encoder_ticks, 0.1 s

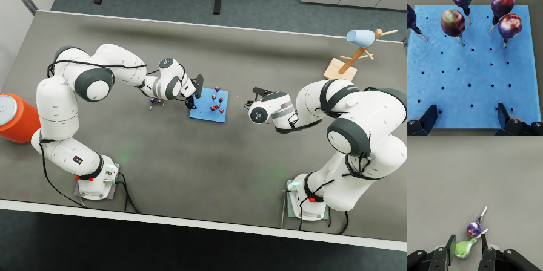R joints 67 10 -30 -146 -81 153 129, 415 -275 73, 57 -21 -79, -26 -96 7, 38. L joints -25 32 -20 -123 -26 166 76, 430 75 18, -1 -37 -93, -100 4 0, 85. Camera -200 -5 1206, 34 2 -94, 9 -100 2
2812,2167,1712,385,1127,3788,3516,38,1767,2412,1823,648,1757,3934,2916,85

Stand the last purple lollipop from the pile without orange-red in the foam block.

2816,2203,1706,397,1074,3779,3563,39,1766,2425,1823,653,1759,3941,2921,85
